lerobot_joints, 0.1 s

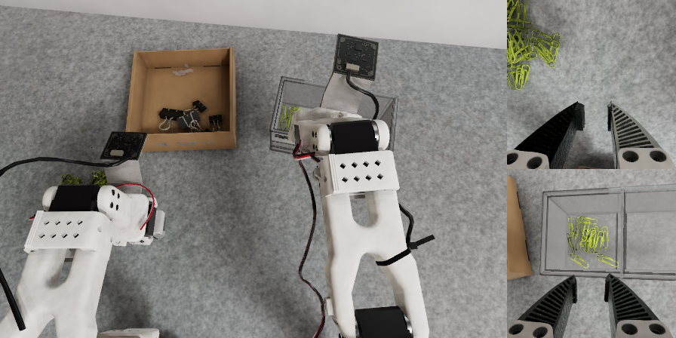R joints -14 22 -24 67 -105, 292 -70 105, 44 8 -89, -9 -99 -14, 23. L joints -13 -16 29 76 -90, 160 125 75, 0 0 -100, 7 -100 0, 19. Camera 113 -19 497, 31 6 -95, 10 -99 -3
{"right_j1.pos": -14.1, "right_j2.pos": 21.7, "right_j3.pos": -23.5, "right_j4.pos": 66.6, "right_j5.pos": -104.9, "right_grip.pos": 21, "left_j1.pos": -12.8, "left_j2.pos": -15.9, "left_j3.pos": 29.0, "left_j4.pos": 76.3, "left_j5.pos": -89.7, "left_grip.pos": 17}

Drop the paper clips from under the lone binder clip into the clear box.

{"right_j1.pos": -11.7, "right_j2.pos": 6.6, "right_j3.pos": -3.9, "right_j4.pos": 70.3, "right_j5.pos": -102.5, "right_grip.pos": 20, "left_j1.pos": -12.8, "left_j2.pos": -15.9, "left_j3.pos": 29.0, "left_j4.pos": 76.3, "left_j5.pos": -89.7, "left_grip.pos": 17}
